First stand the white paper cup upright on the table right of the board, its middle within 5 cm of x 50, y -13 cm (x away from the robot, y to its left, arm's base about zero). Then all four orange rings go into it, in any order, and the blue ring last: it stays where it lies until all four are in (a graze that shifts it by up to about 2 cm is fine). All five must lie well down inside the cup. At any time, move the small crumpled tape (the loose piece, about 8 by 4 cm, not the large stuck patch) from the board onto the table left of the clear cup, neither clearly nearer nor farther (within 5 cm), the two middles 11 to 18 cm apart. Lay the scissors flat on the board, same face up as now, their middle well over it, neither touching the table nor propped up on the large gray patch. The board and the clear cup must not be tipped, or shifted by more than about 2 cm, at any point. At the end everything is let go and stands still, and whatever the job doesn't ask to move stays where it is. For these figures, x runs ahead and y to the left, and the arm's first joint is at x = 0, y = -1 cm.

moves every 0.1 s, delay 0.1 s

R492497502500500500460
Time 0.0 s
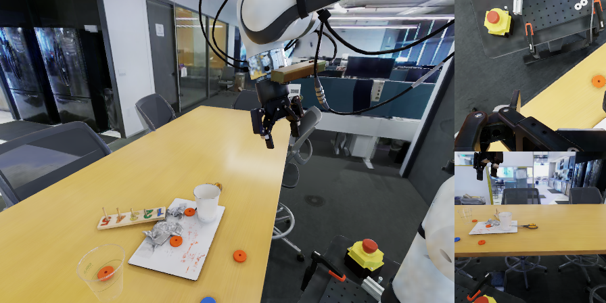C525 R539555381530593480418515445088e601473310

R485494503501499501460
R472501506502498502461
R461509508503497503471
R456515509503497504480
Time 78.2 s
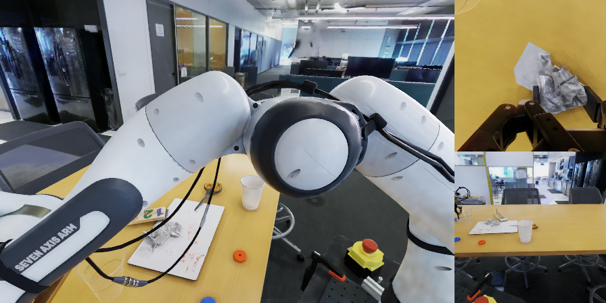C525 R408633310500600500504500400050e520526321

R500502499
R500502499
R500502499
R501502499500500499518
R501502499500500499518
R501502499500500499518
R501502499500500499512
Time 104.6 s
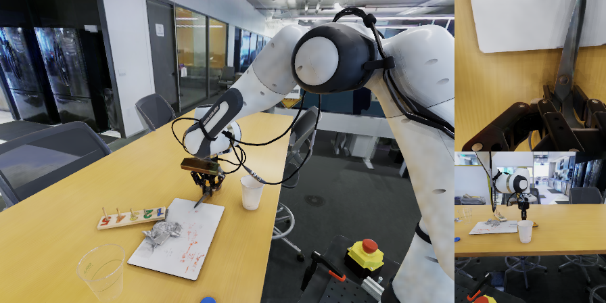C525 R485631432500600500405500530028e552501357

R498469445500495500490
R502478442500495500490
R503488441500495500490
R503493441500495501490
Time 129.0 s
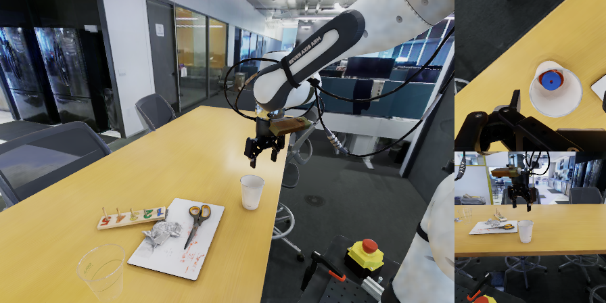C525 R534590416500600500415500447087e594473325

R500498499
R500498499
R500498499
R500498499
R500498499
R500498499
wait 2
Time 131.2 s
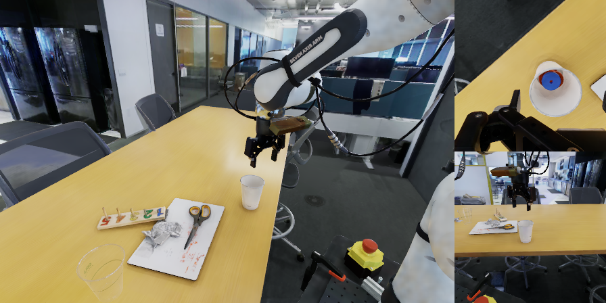C525 R534589415500600500415500447087e594473325

done
